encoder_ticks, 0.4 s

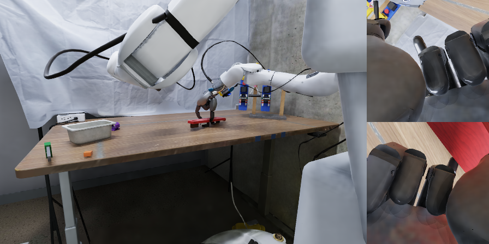R joints -40 -12 -30 -97 -89 16 50, 552 0 41, 14 -35 -93, -93 -36 0, 50, tips -75 -136 221, -74 -198 222, -31 -144 124, -10 -148 122, 4 -150 111. L joints 65 40 -6 -103 -16 -8 -37, 490 201 240, -4 -94 -33, 97 4 -25, 33, tips -52 140 226, -51 184 228, -23 143 133, -3 147 129, 11 154 117. Camera -321 512 228, 90 -39 -20, -40 -92 0
1590,1914,1709,949,1035,2226,2618,50,-75,-136,221,-74,-198,222,-31,-144,124,-10,-148,122,4,-150,111,2783,2507,1977,879,1863,1960,1628,33,-52,140,226,-51,184,228,-23,143,133,-3,147,129,11,154,117

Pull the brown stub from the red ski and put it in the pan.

1583,1902,1750,859,1101,2253,2674,4,-75,-136,221,-74,-198,222,-31,-144,124,-10,-148,122,4,-150,111,2783,2507,1977,879,1863,1960,1628,33,-52,140,226,-51,184,228,-23,143,133,-3,147,129,11,154,117
